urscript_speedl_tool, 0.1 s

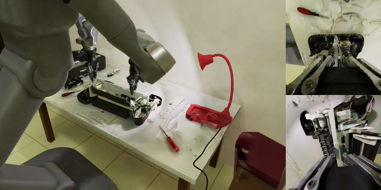R -51 621 1041, -10 99 10, -57 3 -82, 16. L -289 628 1195, -1 100 -3, 57 3 82, 16. Camera 716, 0 52 85, 100 0 0

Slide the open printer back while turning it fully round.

speedl(in_tool([0.003, 0.004, 0.000, 0.00, 0.00, 0.00]), a=5) # right
rq_move(212) # right
speedl(in_tool([0.000, 0.000, 0.000, 0.00, 0.00, 0.00]), a=5) # left
rq_move(212) # left
